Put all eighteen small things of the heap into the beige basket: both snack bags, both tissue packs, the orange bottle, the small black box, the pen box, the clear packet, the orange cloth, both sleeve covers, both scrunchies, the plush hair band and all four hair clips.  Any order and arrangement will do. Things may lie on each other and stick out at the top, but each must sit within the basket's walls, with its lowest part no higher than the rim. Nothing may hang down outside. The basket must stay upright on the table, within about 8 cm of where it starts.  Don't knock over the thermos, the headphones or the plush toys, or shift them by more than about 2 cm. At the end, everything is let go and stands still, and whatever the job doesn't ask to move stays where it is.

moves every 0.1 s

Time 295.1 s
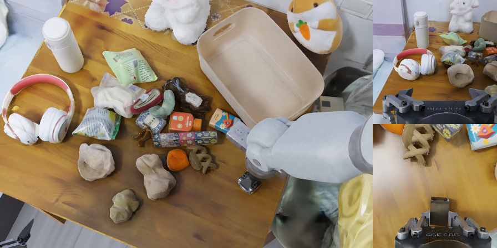C570 R543786315499600496567503574032e576631289 L414745295520559578596504473102e409697145

R500499500500500500469
R500499500500500500469
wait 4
R499486500
R499473500
R499457505
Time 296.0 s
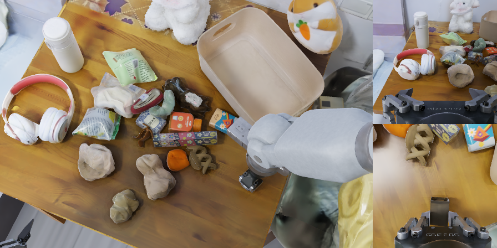C570 R543778315500600496567504574032e577626287 L414745295520559578596504473102e409697145

R501449505500501500490
R504446514501503501490
R506448519501503501490e494461480
R510455530501504501490e488468485
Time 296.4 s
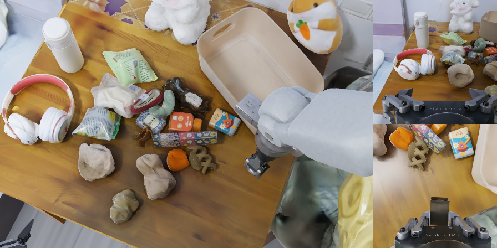C570 R544760318498600495570505571032e578613280 L414745295520559578596504473102e409697145

R515460538502503500490
R517472541502503500490
R515480538502503500490e487496501
R515486535501503500490e483498504
